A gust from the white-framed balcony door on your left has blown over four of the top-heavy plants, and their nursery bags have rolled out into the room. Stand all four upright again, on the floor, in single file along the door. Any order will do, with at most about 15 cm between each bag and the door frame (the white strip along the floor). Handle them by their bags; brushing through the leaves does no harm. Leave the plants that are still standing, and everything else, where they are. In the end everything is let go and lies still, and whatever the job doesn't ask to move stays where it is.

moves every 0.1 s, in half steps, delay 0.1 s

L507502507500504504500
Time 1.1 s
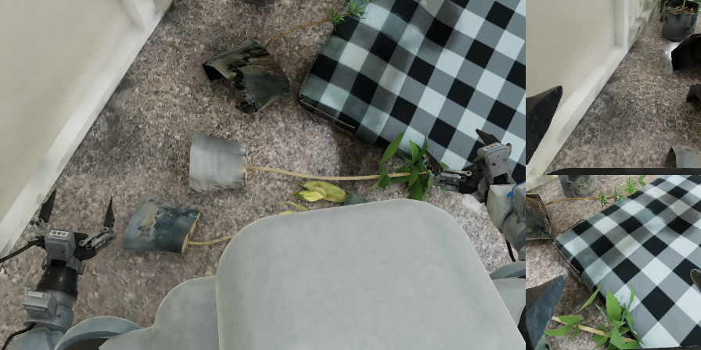C579 R584787323467557575592503539102e630695194 L421789300511529595599501488101e449717164

L515504512499510508500
L533508530498524518500e448502516
L547514544499534528500e430508526
L563518560496542534500
L573524567494546536500
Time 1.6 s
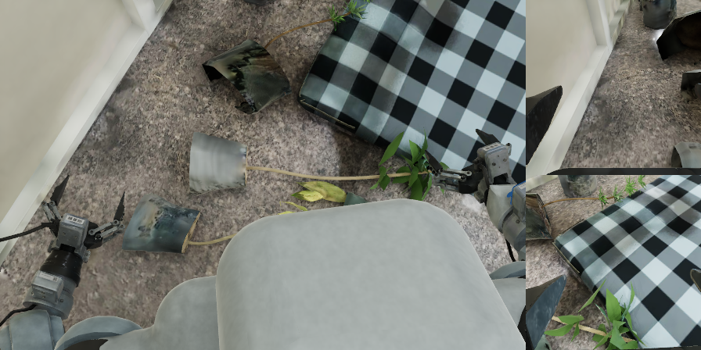C579 R584787323467557575592503539102e630695194 L430794307526537589592519465101e438719170

L574518573496550536500
L578518574494552536500
L576518573492550535500
L578514574492550535500
L580514574490552535500
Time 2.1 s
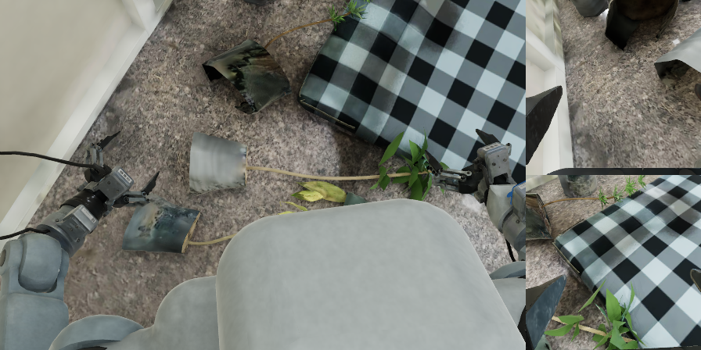C579 R584787323467557575592503539102e630695194 L446800322546554571562539431101e422725187

L580512574490552535500
L576510573490550537500
L574510571490548537500
L574508571490548537500
L572508571487548539500
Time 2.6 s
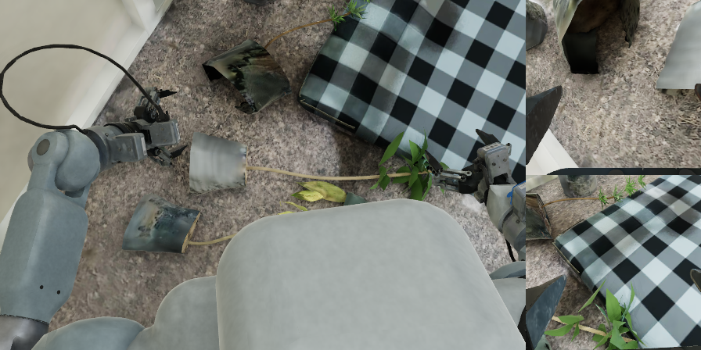C579 R584787323467557575592503539102e630695194 L465805339549577541510542410101e413732220

L573506567487548539500
L570502569487546539500
L567502562487546541500
L563502562487546541500
L554502555489542539500e561452650
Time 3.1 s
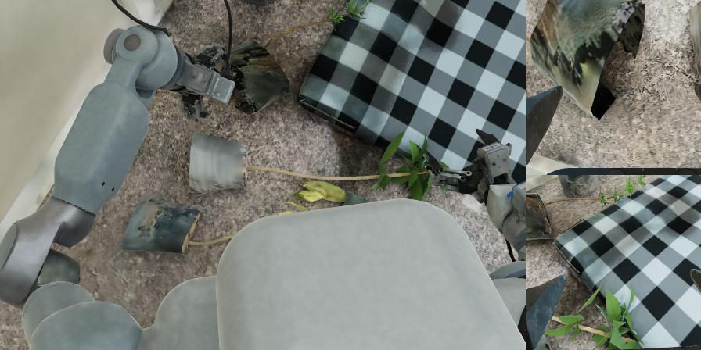C579 R584787323467557575592503539102e630695194 L482807354529595513459524412101e423732261

L545502548490538537500e561440636
L526504535492532533500
L521502529495526528500
L508504517496516518500e528460556
L507502511497510512500e509460543
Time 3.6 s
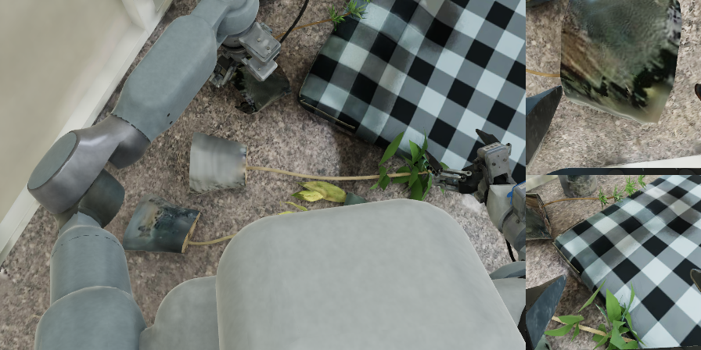C579 R584787323467557575592503539102e630695194 L493807363504600501431503428101e438722288

L491500509499504508500
hold
hold
hold
L498516502507506493500
L498530502514512486500
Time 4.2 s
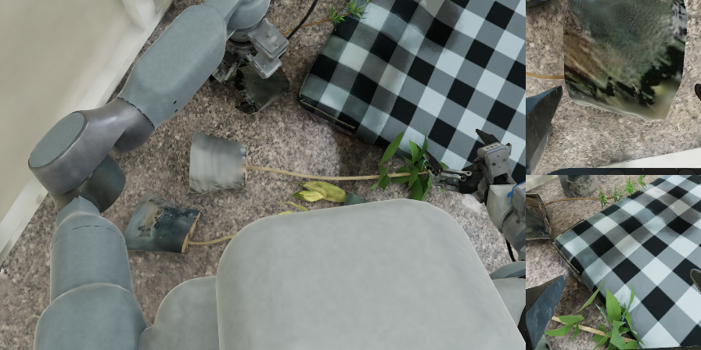C579 R584787323467557575592503539102e630695194 L492807364502600502429503430101e439718292

L493548491509508493500
L501554490e496500500
L518538500e520488520
L514520516497500506500
L513516514493500507500
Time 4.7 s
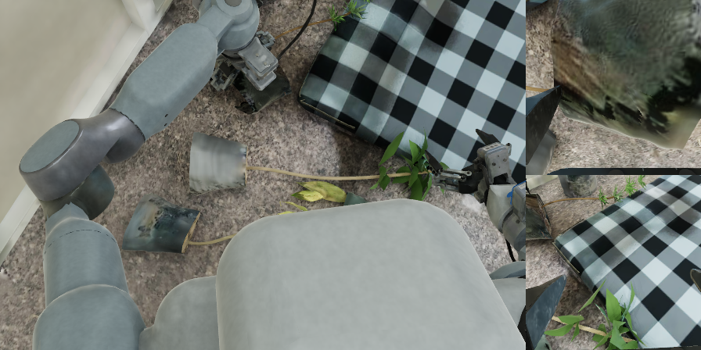C579 R584787323467557575592503539102e630695194 L493817365506600506427509433101e436719290

L505522505491500509500
L500528500491500509500
L498530498493500507500e536484522
L498524498495500505500e524484519
L494516501497502506500
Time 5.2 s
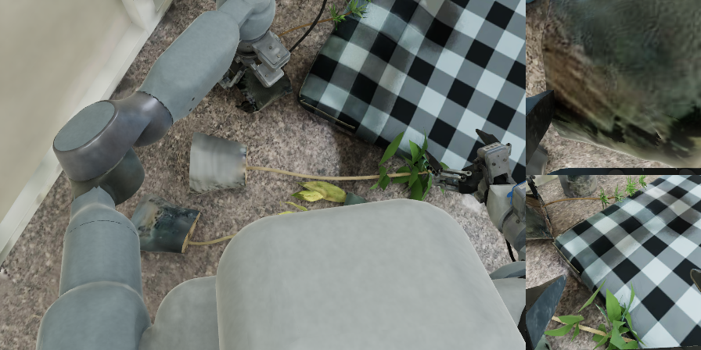C579 R584787323467557575592503539102e630695194 L494823365500600499426499432102e446717296

L498506500498502504473
L500502500500500502473
L500500498500500500476
L500500500500500500477
L500500500500500500477
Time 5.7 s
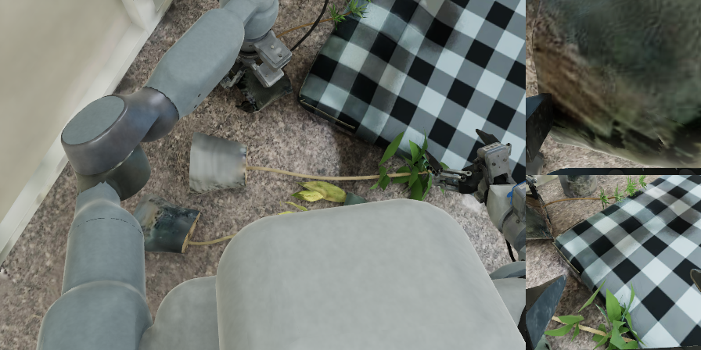C579 R584787323467557575592503539102e630695194 L493824365498600498426497433098e448715297

L500486500
L502472500
L502448500
L511430509
L518414516e465460520
L520406520504502496490e463450526
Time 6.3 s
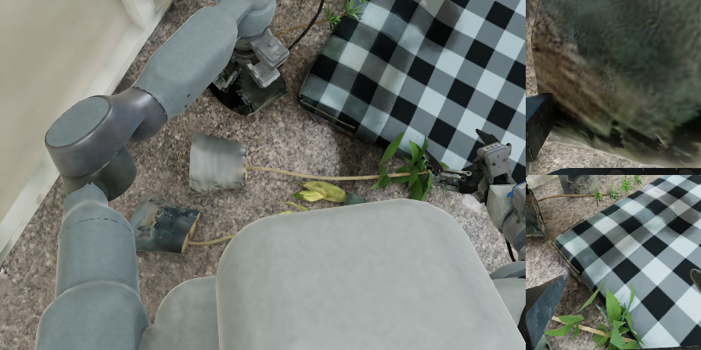C579 R584787323467557575592503539102e630695194 L492815363498600496428495431097e443713297

L510434517504504500490
L506468515
L507488509
L509488507
L509488507
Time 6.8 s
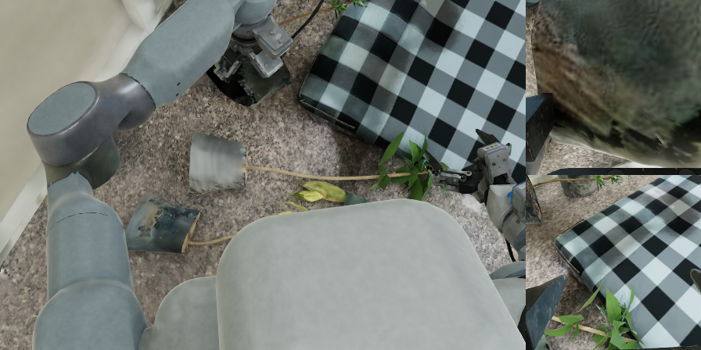C579 R584787323467557575592503539102e630695194 L492809364497600497427496432097e440709300

L509488507
L509488507
L509488507
L507488507
L505490509
L505492507
L504496504
L504496504
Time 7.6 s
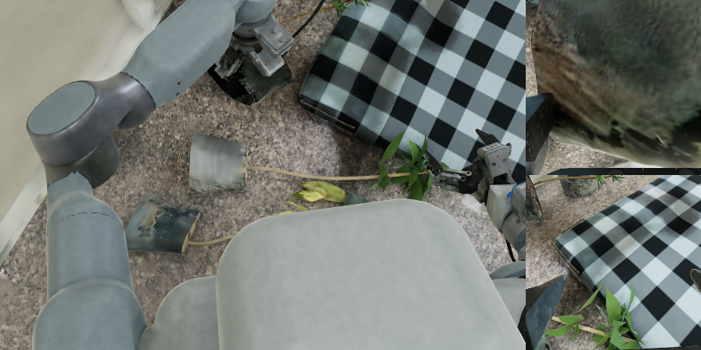C579 R584787323467557575592503539102e630695194 L493808364497600497426496432097e440708300

L504496504
L504496504
L502496504
L502496504
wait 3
L497494506505500495490
L493488509509498489490
L480490520519496476490
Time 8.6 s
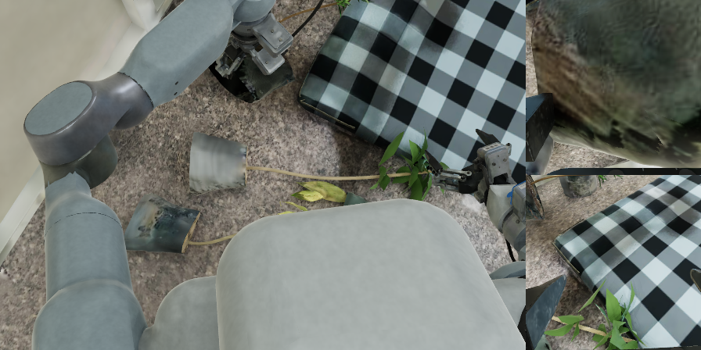C579 R584787323467557575592503539102e630695194 L493806366501600501427502432097e434709297

L471498525526494467490e397502448
L460514536536490464490e394512427
L455528541543488463490
L458536533542484465490
L460536530542482467490
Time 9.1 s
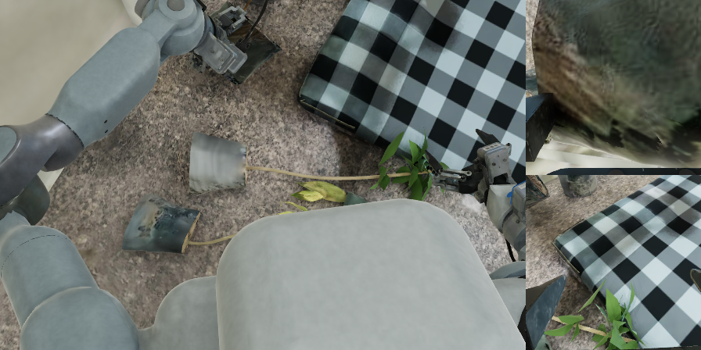C579 R584787323467557575592503539102e630695194 L483809377526591531438541433097e415712283

L468528530544478467490
L468524529544476469490
L469522521541474473490
L470522517539472474490
L481518510535472476490
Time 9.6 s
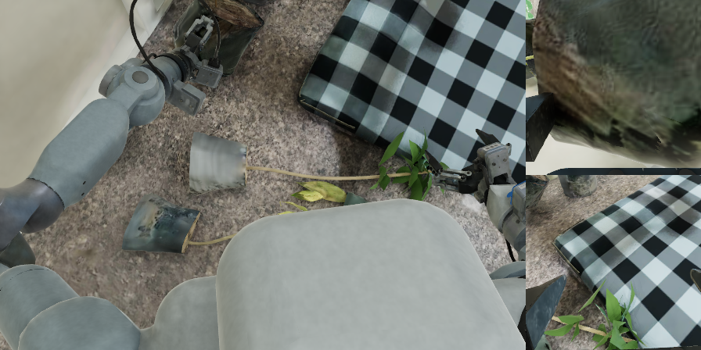C579 R584787323467557575592503539102e630695194 L474816384536564568465577446097e410722265

L491514507531474479490e544554455
L500514504524482483490
L502514504518486486490
L498514504511492493490
L498510504506496497490
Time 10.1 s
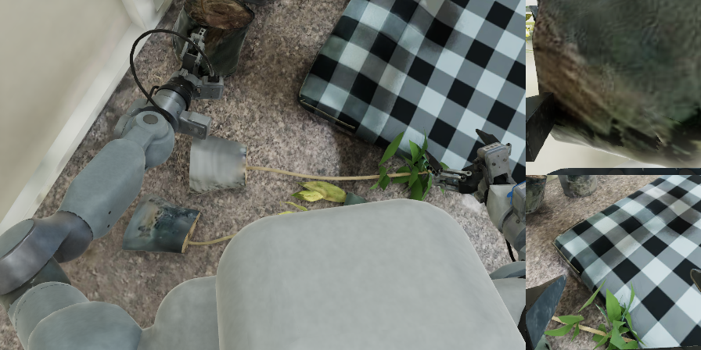C579 R584787323467557575592503539102e630695194 L472823385530544585485590458097e419732258

L501500506504500498514
L502498502502500500505
hold
L501502494
L501502492
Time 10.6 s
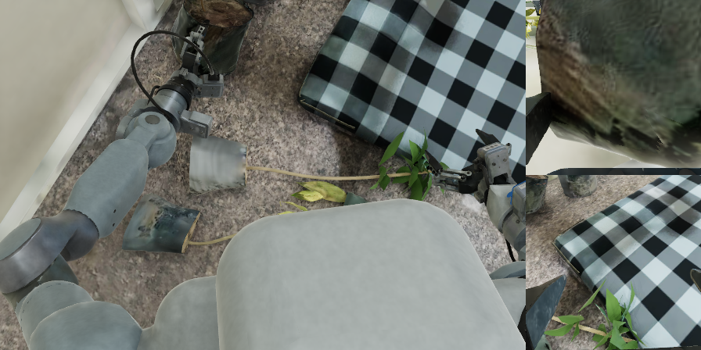C579 R584787323467557575592503539102e630695194 L472822387529543586486590460102e421733258

L501502494
L501504492
L501506492
L501506492
L501506492
L501506492
L501506492
L501506492
L501506494
L500504496
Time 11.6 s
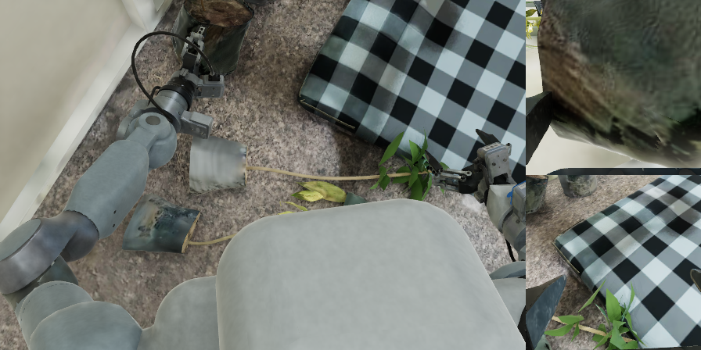C579 R584787323467557575592503539102e630695194 L472822387529542586486591460102e421733258

hold
hold
L495500491
L494498483
L492496481
L494496481
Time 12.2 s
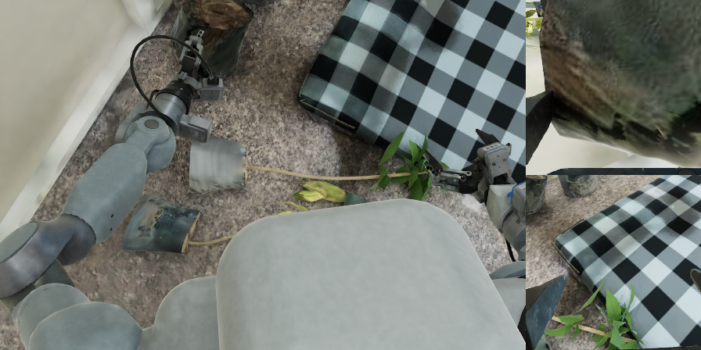C579 R584787323467557575592503539102e630695194 L472822384530542586485591460102e419733256

L494494481
L492496481
L492496481
L492496481
L492496481
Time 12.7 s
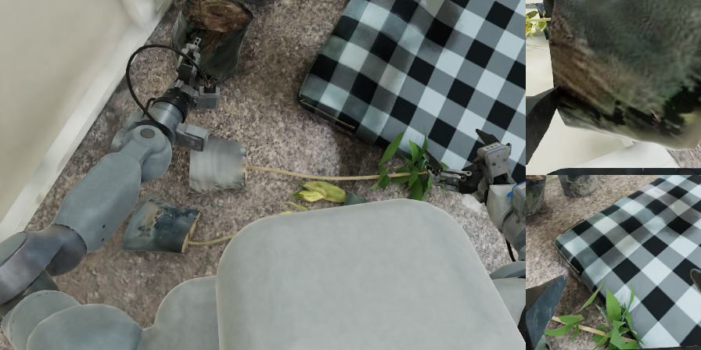C579 R584787323467557575592503539102e630695194 L470821380530542586485591460102e415731253

L490496481
L490496481
L490498481
L488500468
L484498462
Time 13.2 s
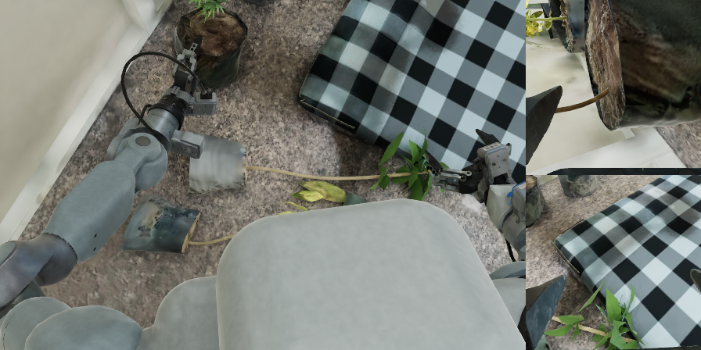C579 R584787323467557575592503539102e630695194 L469818375530541586486591461102e411730248

L488496468
L493498475
L491490471
L484486462
L475464435494500503500
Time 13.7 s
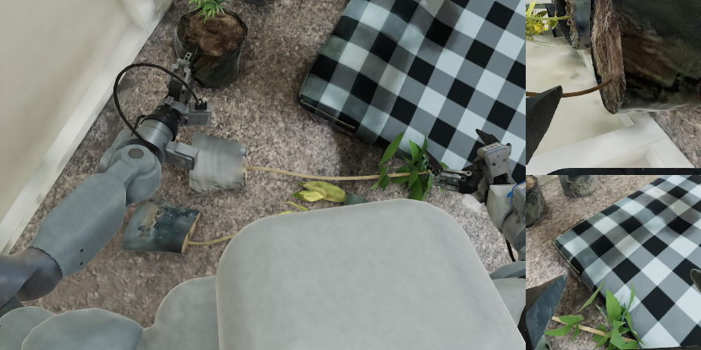C579 R584787323467557575592503539102e630695194 L466814370530541586486591461102e406726243

L472446410489500505500
L481454389472498515500e431430436
L496472377457496523500e445434455
L511478370453498523500
L510490366451498522500
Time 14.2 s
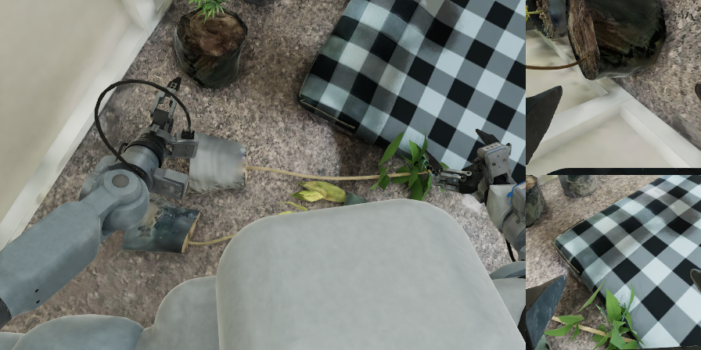C579 R584787323467557575592503539102e630695194 L459805345519564575475577441102e392713232

L508500364451498522500
L507502368451498522500e496496496
L502504367449496520500e507512495
L499504369450494518500
L496506381454494517500
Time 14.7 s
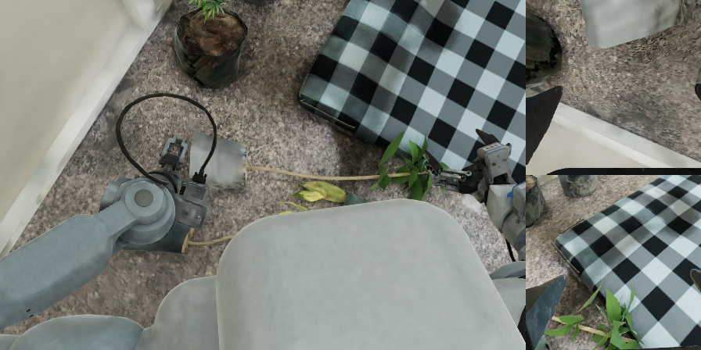C579 R584787323467557575592503539102e630695194 L458806311500592539466537413102e389708232

L496506395460494515500
L496508417466494512500e522530501
L498508431471496509500e523534493
L496510449479494506500
L494510465487496505500
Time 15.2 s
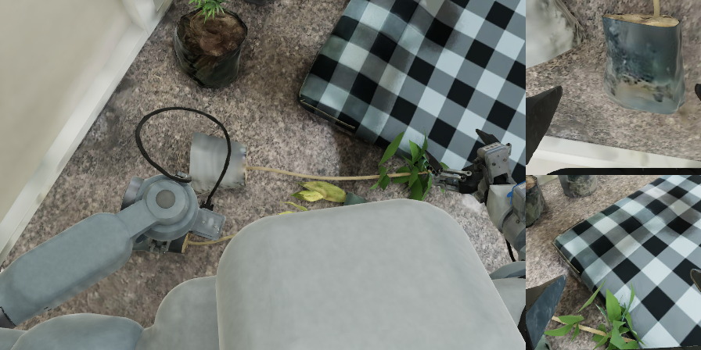C579 R584787323467557575592503539102e630695194 L457807290489599509468505405102e392713234

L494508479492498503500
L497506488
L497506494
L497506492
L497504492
